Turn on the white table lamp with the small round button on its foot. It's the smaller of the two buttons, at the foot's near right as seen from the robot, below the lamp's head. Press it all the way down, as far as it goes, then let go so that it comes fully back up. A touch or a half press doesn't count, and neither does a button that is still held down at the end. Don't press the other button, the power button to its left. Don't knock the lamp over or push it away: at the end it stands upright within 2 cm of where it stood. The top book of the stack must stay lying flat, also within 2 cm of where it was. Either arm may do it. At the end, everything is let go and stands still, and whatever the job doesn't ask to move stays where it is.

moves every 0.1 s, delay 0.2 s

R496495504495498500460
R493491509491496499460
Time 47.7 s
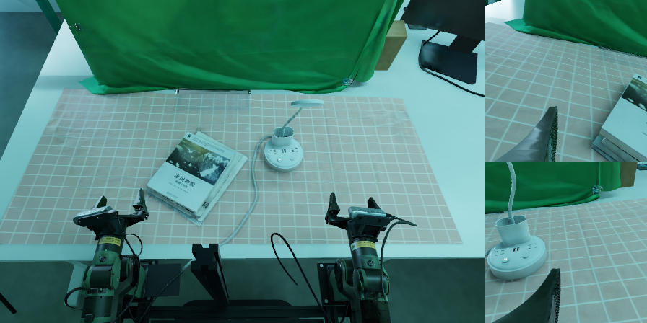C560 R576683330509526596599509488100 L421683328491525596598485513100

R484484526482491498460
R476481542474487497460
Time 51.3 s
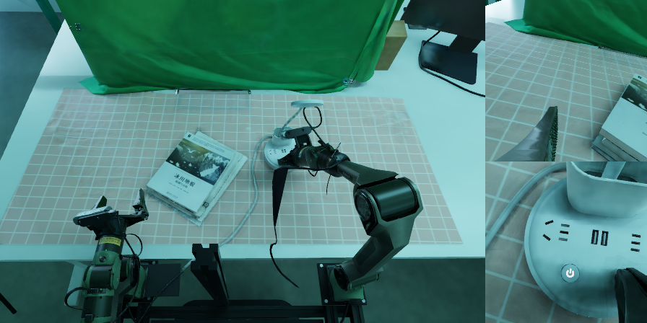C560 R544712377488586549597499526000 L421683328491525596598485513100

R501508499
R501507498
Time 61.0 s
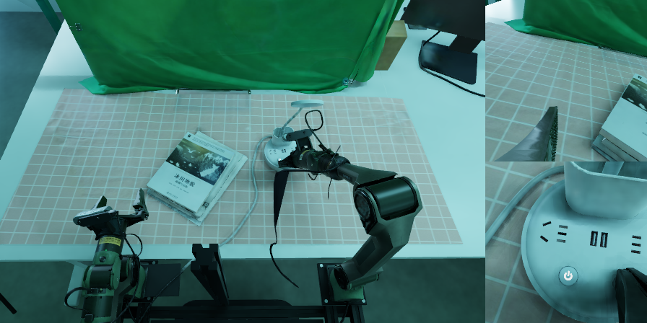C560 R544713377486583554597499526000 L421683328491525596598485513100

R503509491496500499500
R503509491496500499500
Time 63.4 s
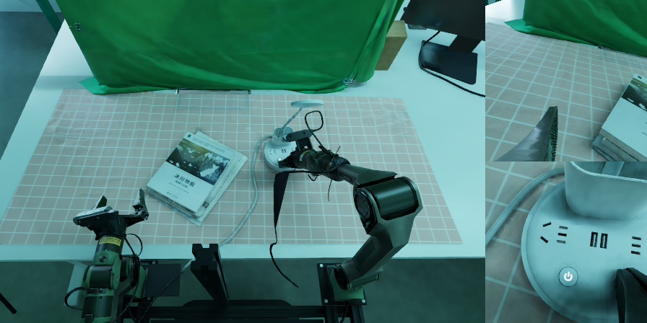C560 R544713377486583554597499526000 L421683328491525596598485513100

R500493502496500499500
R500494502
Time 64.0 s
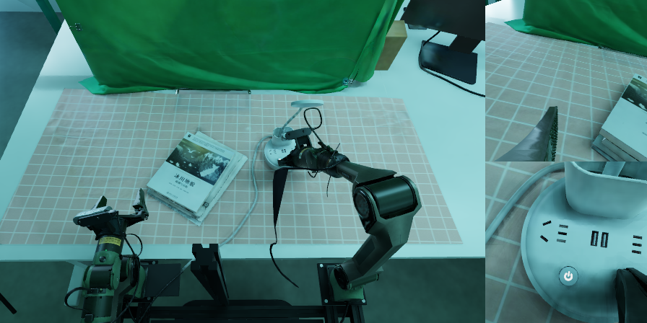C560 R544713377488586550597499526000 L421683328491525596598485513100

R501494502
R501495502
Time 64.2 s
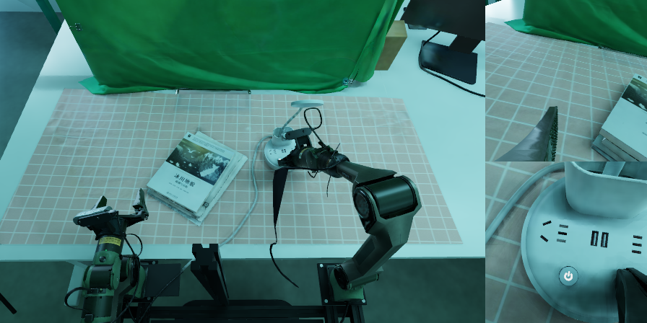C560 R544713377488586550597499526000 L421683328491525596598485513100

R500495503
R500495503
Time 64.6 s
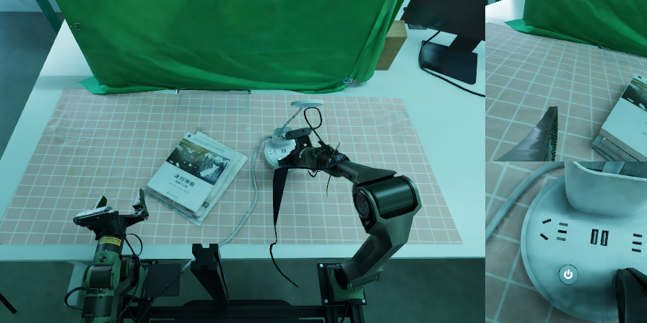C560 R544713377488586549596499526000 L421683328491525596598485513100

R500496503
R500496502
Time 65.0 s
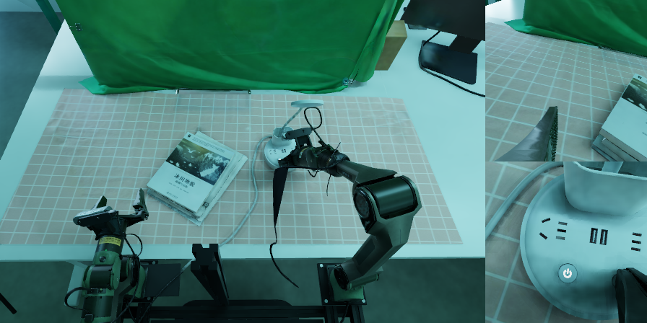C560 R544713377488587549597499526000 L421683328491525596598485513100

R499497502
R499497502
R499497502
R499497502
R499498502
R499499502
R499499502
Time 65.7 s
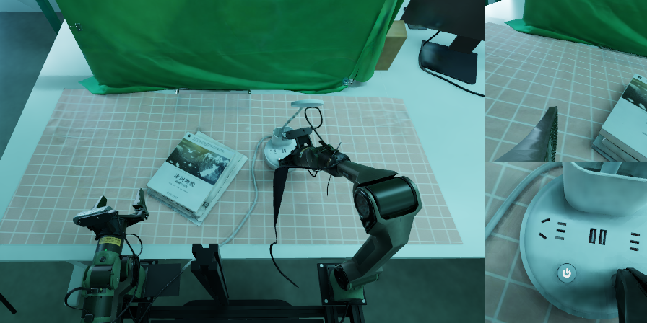C560 R544713377488586549597499526000 L421683328491525596598485513100

R499499502
R499499502
R499499502
R499499502
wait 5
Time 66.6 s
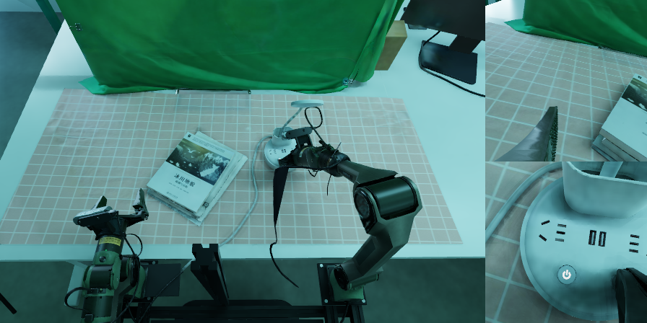C560 R544712377488586549597499526000 L421683328491525596598485513100

R500496500
R500491500
R501483496501500500520
R502477491502500500520
R506471477504500501540
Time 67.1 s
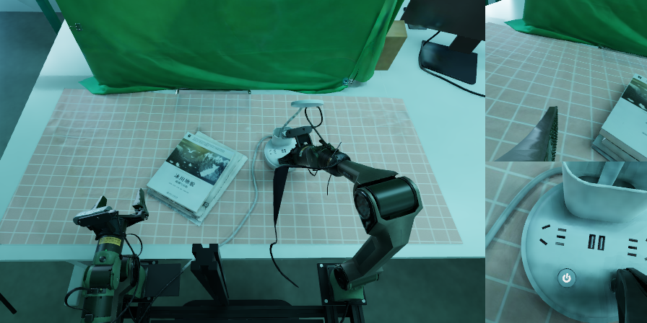C560 R544710378487585551597499526006 L421683328491525596598485513100

R509470465505500501540
R513475453505500501540
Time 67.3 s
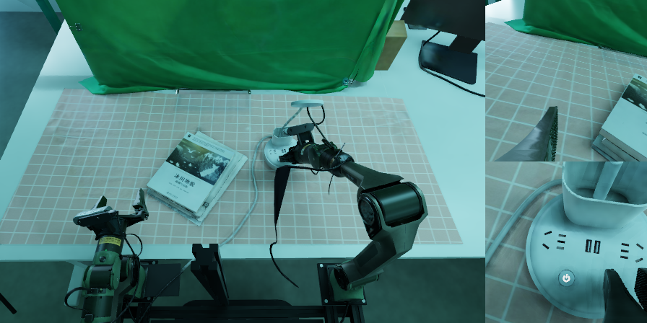C560 R544704377487583554597499525032 L421683328491525596598485513100

R514479449505500502540
R513486455504499501536
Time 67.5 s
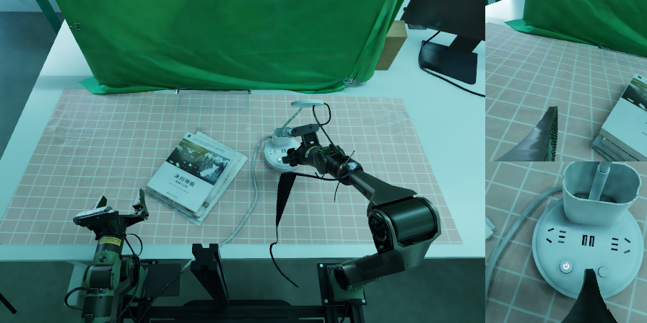C560 R546698371486580558597499525064 L421683328491525596598485513100

R510491463503499501521
R507497474501500500506
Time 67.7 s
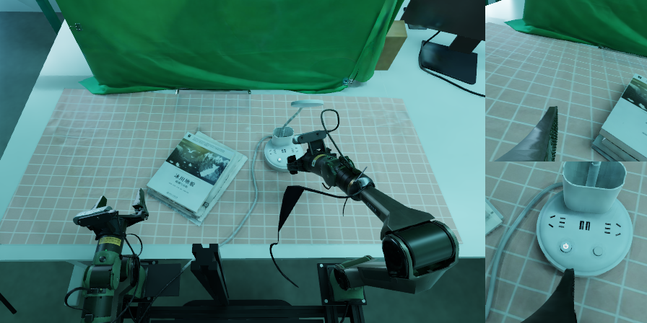C560 R548694364484577562597499525094 L421683328491525596598485513100

R506501481500500500500
R504505487
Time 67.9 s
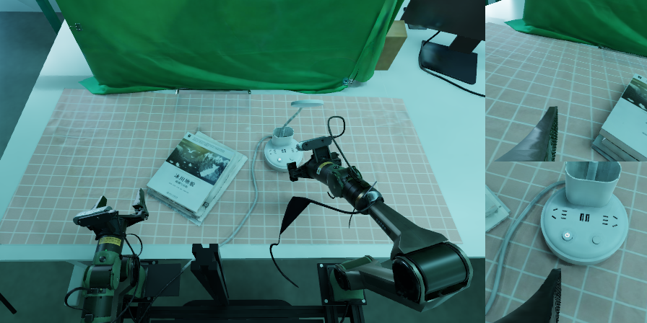C560 R549692360483575564597499526100 L421683328491525596598485513100

R503506490
R503506493
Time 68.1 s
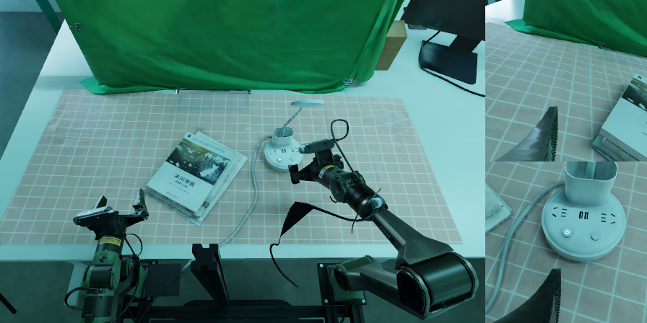C560 R550691358483575565597499526100 L421683328491525596598485513100

R502506494
R502506494
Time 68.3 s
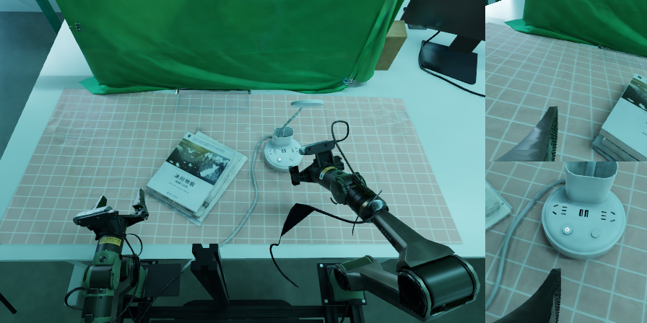C560 R550691358483574565597499526100 L421683328491525596598485513100

R502506494
R502505494
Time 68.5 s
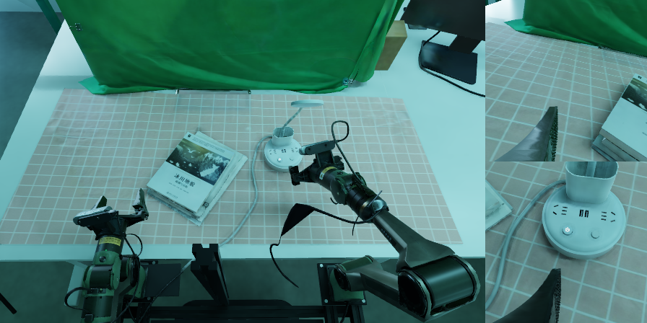C560 R550692358483575564597499526100 L421683328491525596598485513100

R502504496
R501503498
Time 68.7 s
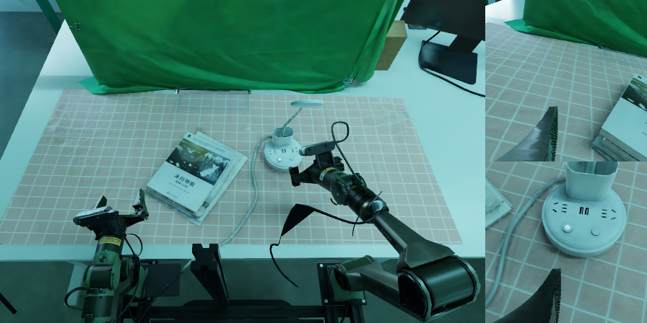C560 R550692357483575564597499526100 L421683328491525596598485513100

hold
hold
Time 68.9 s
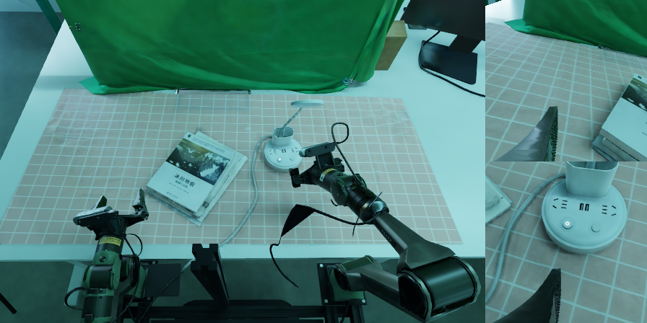C560 R550693357484576563597499526100 L421683328491525596598485513100

hold
hold
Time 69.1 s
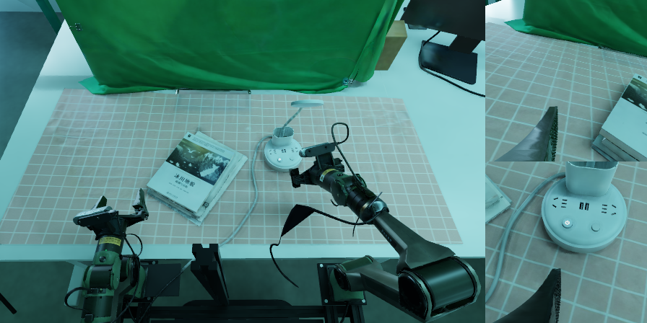C560 R550693357484576563597499526100 L421683328491525596598485513100

hold
hold
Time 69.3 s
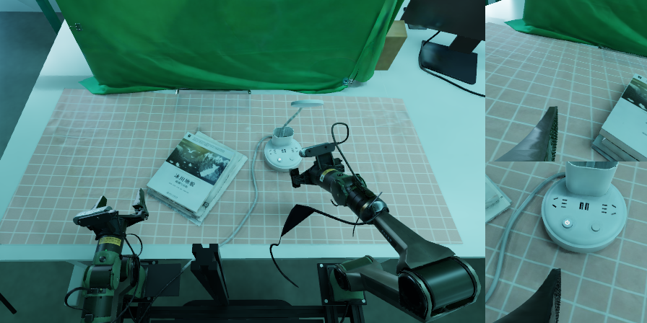C560 R550693357484576563597499526100 L421683328491525596598485513100

hold
hold
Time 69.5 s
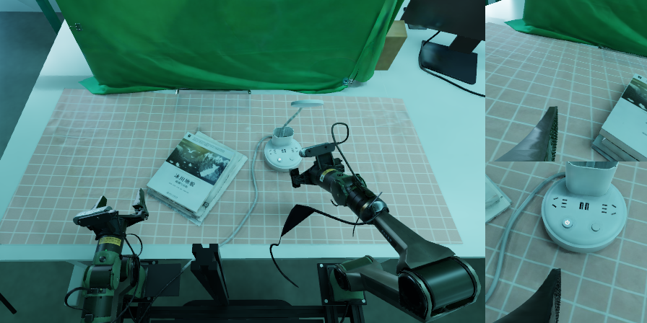C560 R550693357484576563597499526100 L421683328491525596598485513100

hold
hold
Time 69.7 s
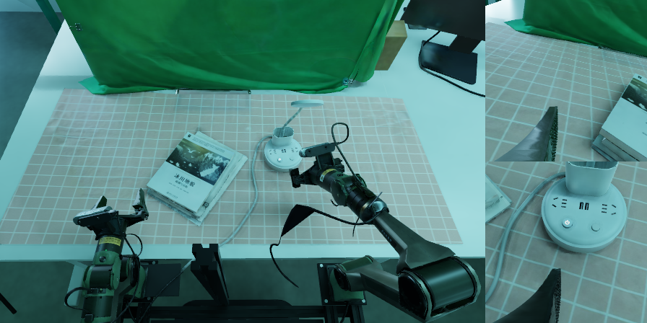C560 R550693357484576563597499526100 L421683328491525596598485513100

hold
hold
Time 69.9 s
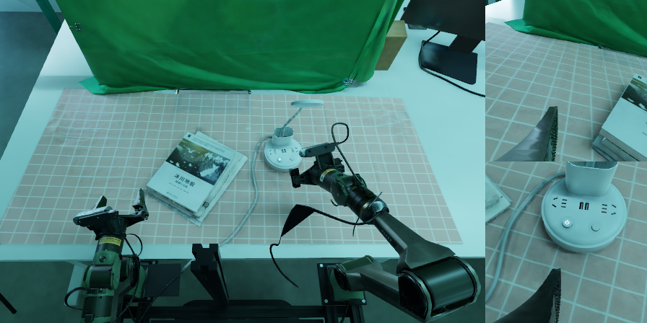C560 R550693357484576563597499526100 L421683328491525596598485513100

hold
hold
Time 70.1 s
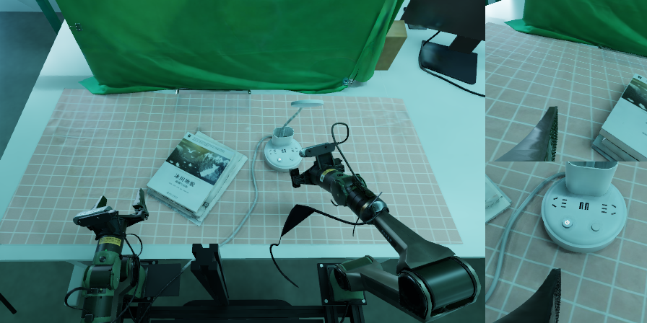C560 R550693357484576563597499526100 L421683328491525596598485513100

done
